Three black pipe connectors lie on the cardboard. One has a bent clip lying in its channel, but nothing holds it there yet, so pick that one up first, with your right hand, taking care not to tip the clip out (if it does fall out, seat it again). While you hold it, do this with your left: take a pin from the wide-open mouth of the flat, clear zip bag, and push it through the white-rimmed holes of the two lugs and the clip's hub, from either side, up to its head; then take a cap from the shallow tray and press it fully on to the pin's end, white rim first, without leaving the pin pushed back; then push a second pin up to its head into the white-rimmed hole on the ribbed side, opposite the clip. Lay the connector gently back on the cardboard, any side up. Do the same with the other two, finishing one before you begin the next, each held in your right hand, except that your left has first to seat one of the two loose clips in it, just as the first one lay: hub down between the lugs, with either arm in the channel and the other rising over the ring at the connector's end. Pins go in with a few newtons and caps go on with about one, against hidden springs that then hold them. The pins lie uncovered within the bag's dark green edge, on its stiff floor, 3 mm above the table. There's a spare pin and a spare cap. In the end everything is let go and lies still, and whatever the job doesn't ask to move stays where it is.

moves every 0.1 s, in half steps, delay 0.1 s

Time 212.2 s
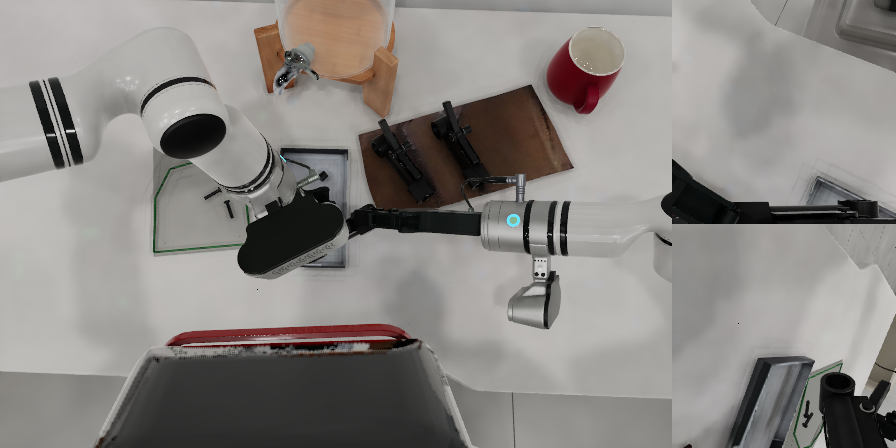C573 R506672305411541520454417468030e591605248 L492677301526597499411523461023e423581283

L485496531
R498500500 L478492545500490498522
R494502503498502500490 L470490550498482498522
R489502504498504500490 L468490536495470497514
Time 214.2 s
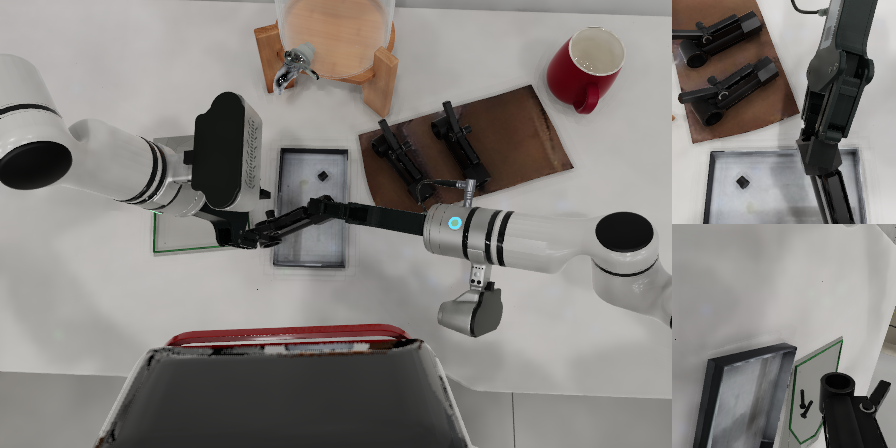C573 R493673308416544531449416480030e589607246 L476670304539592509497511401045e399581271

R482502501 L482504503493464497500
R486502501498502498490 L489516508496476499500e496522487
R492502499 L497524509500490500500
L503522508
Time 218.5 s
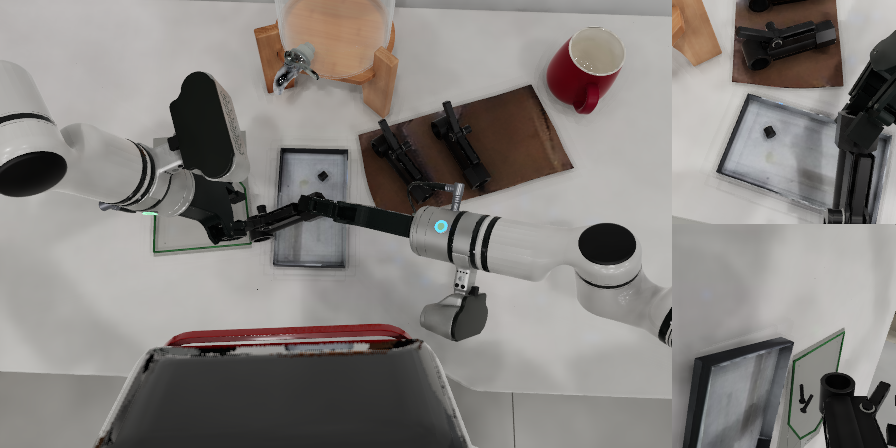C573 R490673309417543536448417480030e588609243 L468673307531594513530503405024e399583270

R490476469522510518490 L456522547489482520500
R491484475511508514490 L476518527492490512500
R495492485506506509490 L483528519494490509500
R494490489509504506490 L474542527492486514500
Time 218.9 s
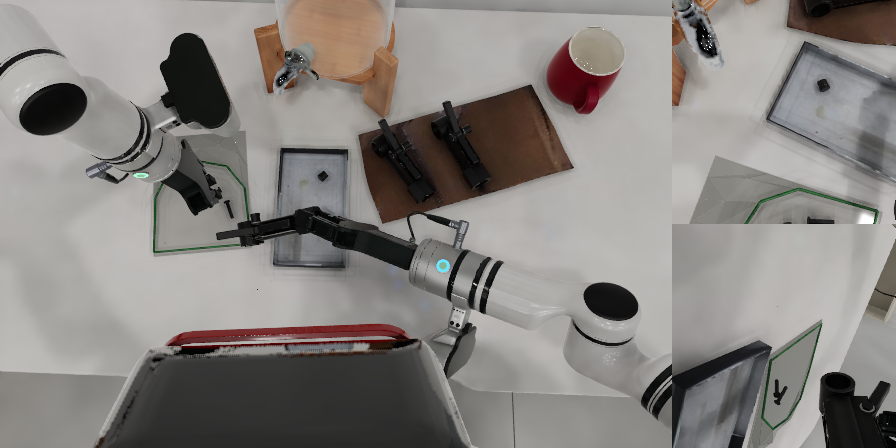C573 R489670304416531545454415472030e584615228 L459676315518598509541501409014e405581275

R492490487505504507490 L472542525492488514500
R495492493542488484490 L485534519494492509500
R495496497574476462490 L488534514495492507500
R496498499548486473490 L497522509496496503500
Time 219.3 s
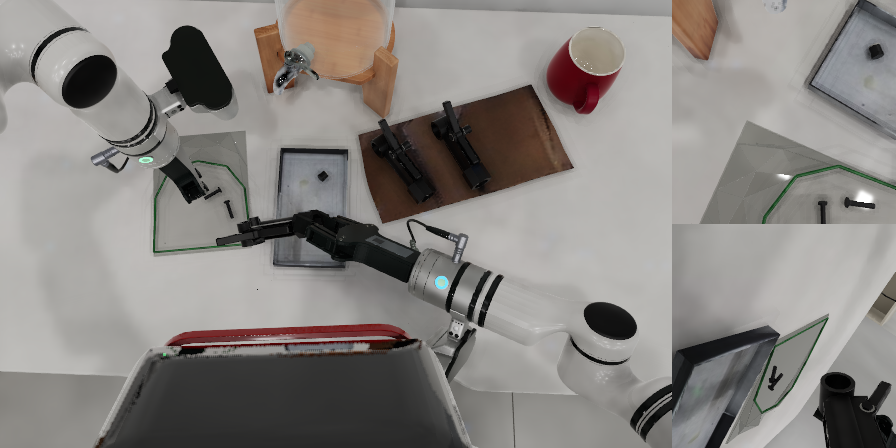C573 R489668303416526547450429451030e580618223 L453684319509599505549501413014e412584278

R493496497552484472490 L505508503
R493496497580474457490 L506500501
R496498499587474452490 L504500501
R495496497587474452490 L504500501
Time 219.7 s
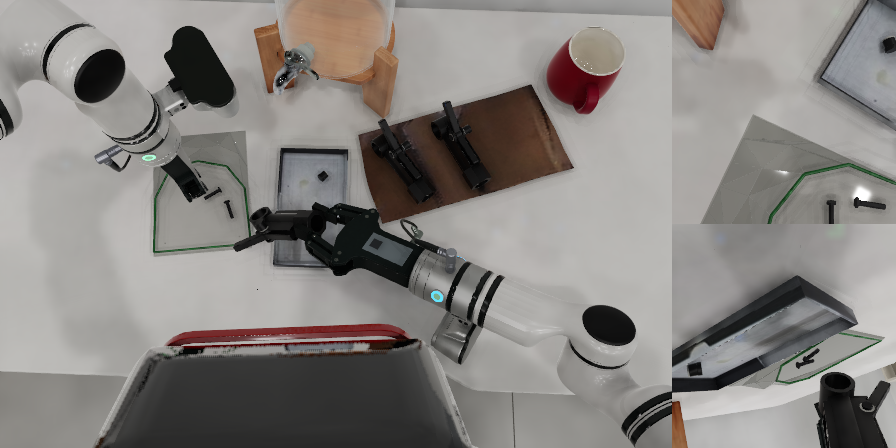C573 R489669303416526548447480418030e576619220 L452686320508600504550500413014e414585278

R492488491553488480490 L504500501
R491484485523500504490 L504500499
R490484479513506514490 L504500499
R493482483513506514490
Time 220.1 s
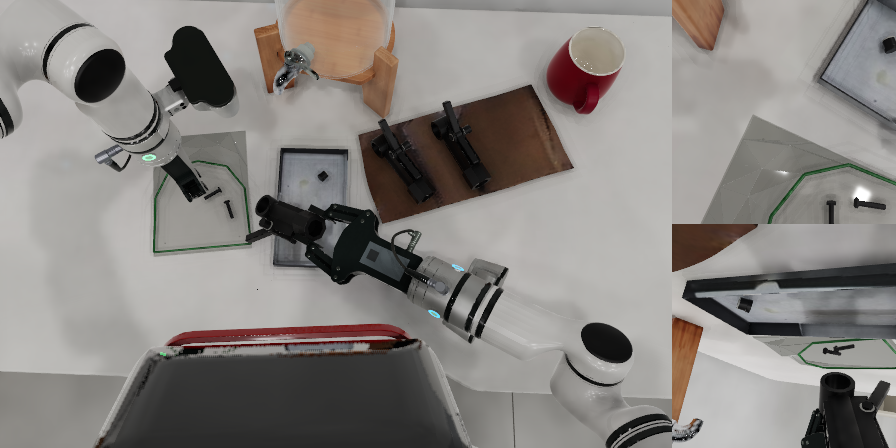C573 R489667301416520551452518414030e570621215 L453686320508600504549500413014e414585278

R493484485510506512490
R494486489510506510490
R494488489507504507490e501500496
R494488491507502507490e506498501
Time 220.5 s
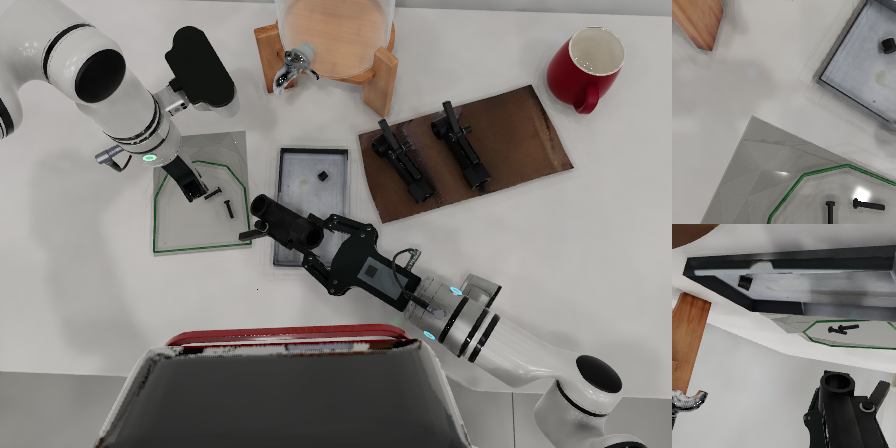C573 R488665298418510556447522418030e564622211 L453686320508600504549500413014e414585278

R493490485508502509490
R492490489505502507490
R493490495503500506490
R498494498e507500505
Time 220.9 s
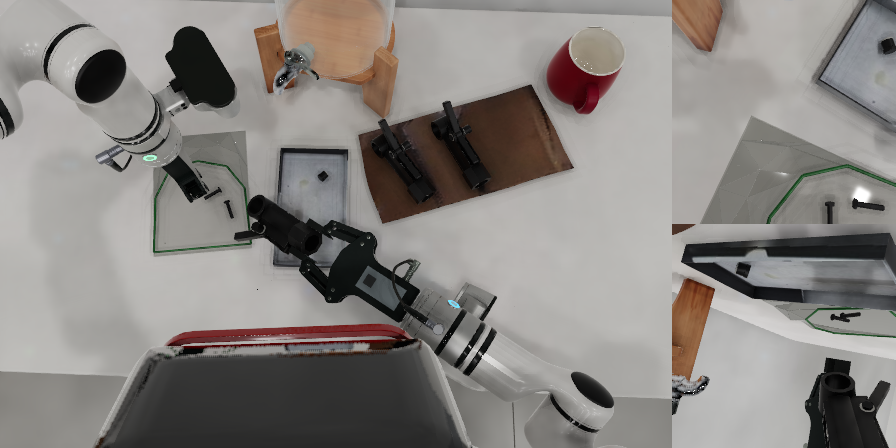C573 R488664296418505557445523420030e563622210 L453686320508600504549500413014e414585278

R496494501
R493496497
R493496497
R493496497
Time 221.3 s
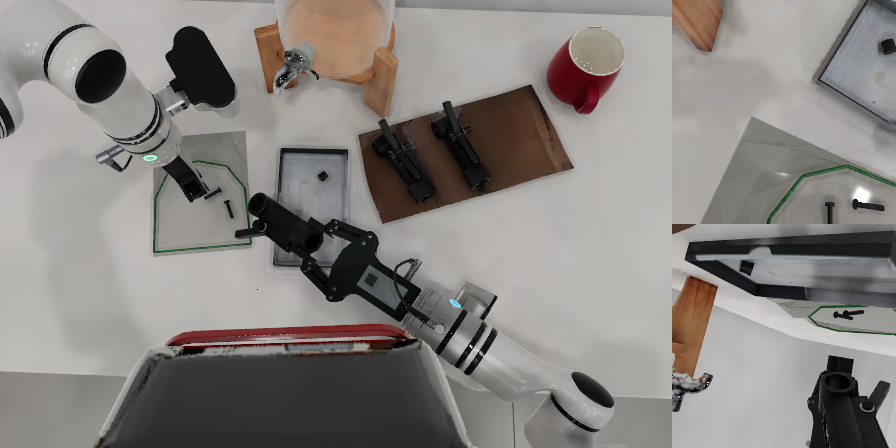C573 R488663297418504558445523420030e564622211 L453686320508600504549500413014e415585278

R495496497
R495496497
R495496497
R495496497
R493496497
R493496497
R495496497
R496496499
R496496499 L509514504
R496496499 L516526509
R496496499 L522534510
R496496499 L520534511
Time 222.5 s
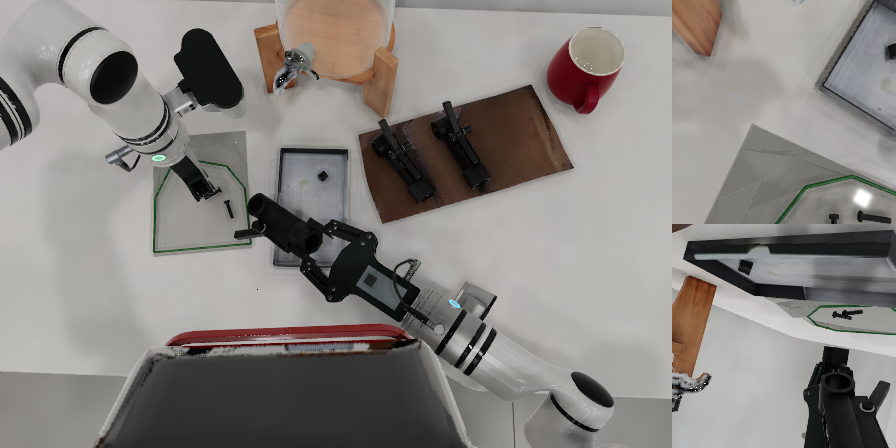C573 R488663297418504557445524420030e564622211 L455690322508600505550500413014e418587279

R496496499 L519528507
R496496499 L515518503
R496498499 L513514502
L507516503
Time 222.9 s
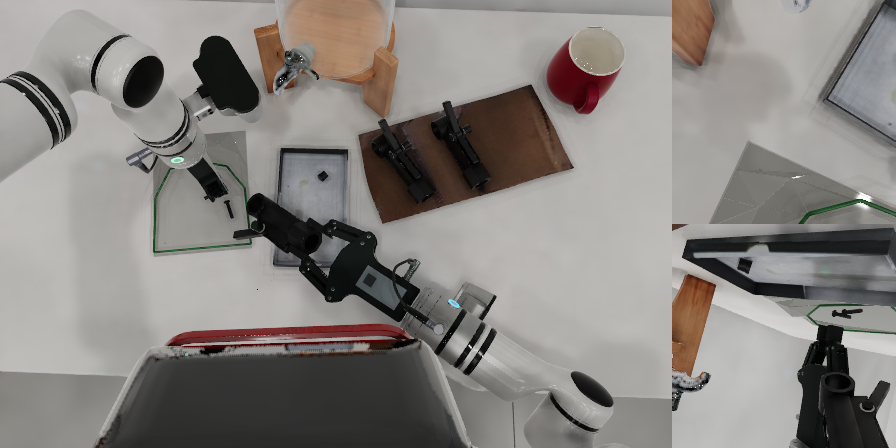C573 R488663297418504557445524420030e564622211 L458695323508600504549500413014e424590279

L507516503
L506510501
L506510501
L502512500
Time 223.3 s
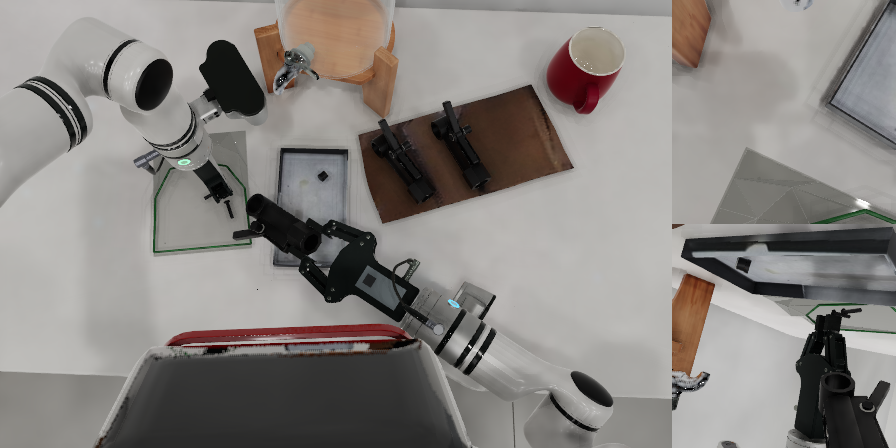C573 R488663296418504557445524420030e564622211 L459697323508600504549500413014e427591279

L500508500
L500506500
L500506500
L502504500
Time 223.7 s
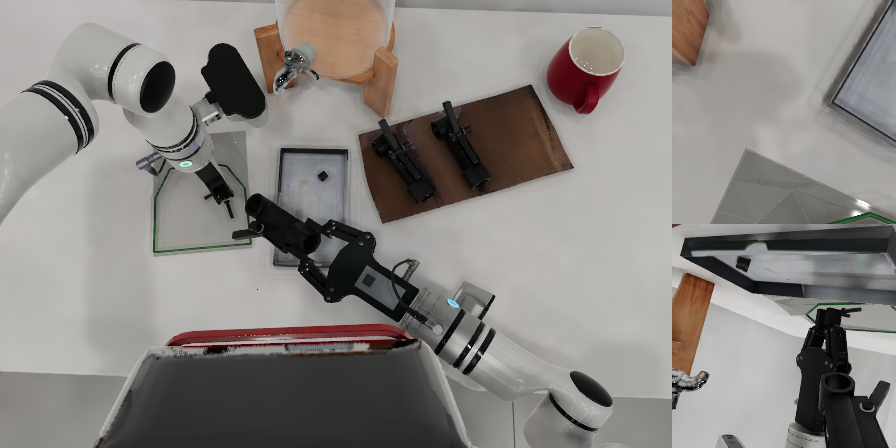C573 R487663296418504557445523420030e564622211 L459699324508600504549500413014e429592279

hold
L500500500500500500486
L500500500500500500486
L500500500500500500494
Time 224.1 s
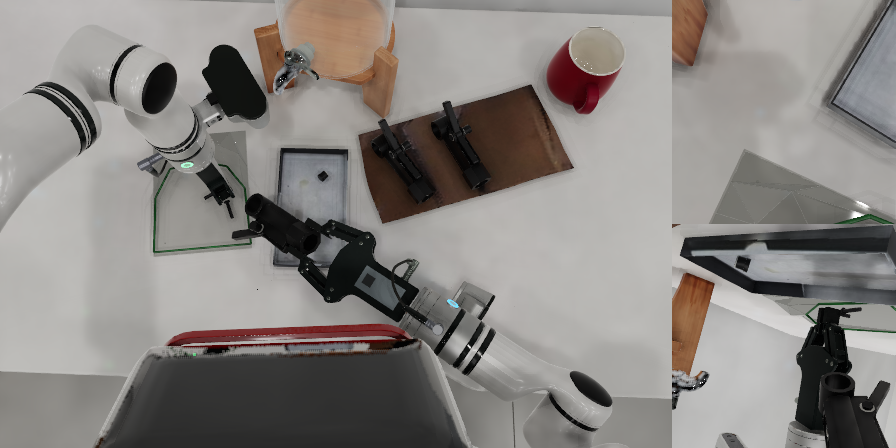C573 R487663296418504557445523420030e564622211 L459699324508600504549500413007e429592279

L500500500500498500494
L500500500500498500494
hold
hold
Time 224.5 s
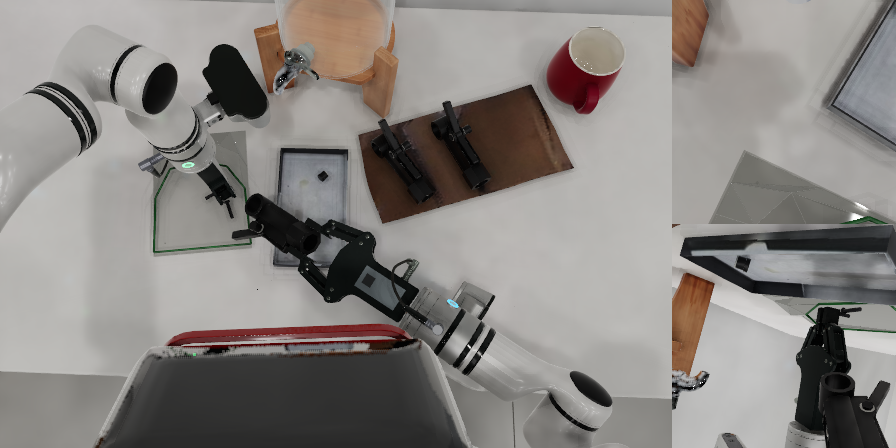C573 R487663296418504557445523420030e564622211 L459699324508600504550500413007e429592279

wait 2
L498486500
L498474502
L495456515497490492494
L494442523491482485494
L503436526490478479494
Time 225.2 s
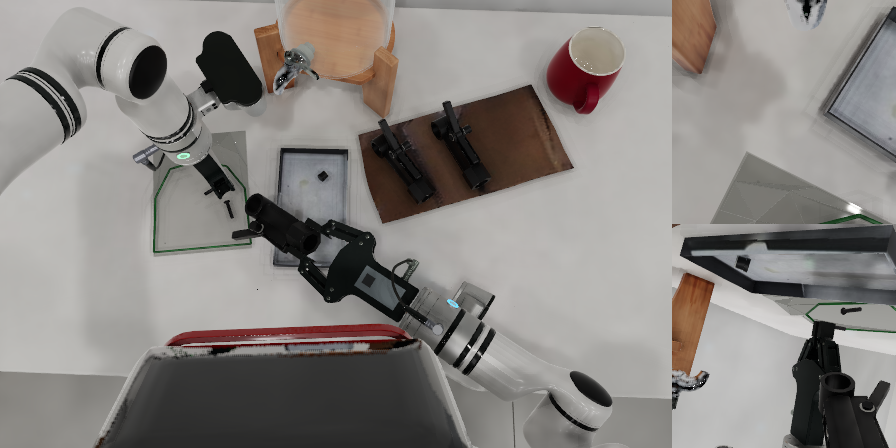C573 R487663296418504557445523420030e564622211 L460693325512599502553496415007e426590280

L513438518490476477494
L533444502490476479494
L547446489491478481494
L557456476493486483494
